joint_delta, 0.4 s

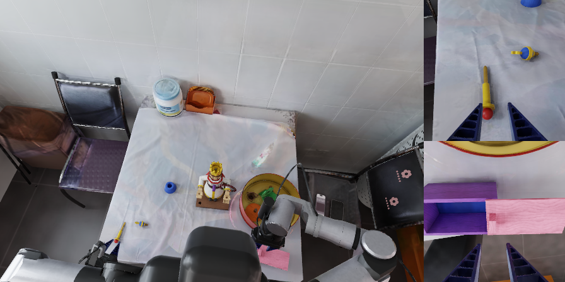R joints -68 -77 72 -130 -90 77 -12, 199 -214 145, -17 3 -98, -16 -99 0, 31. L joints -6 87 -100 -105 -90 70 -65, 162 402 52, 83 -17 -52, -23 -97 -5, 31. Camera 28 0 1264, 49 3 -87, 11 -99 2

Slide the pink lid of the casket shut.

R500500500500500500500501 L534503531528474486454499
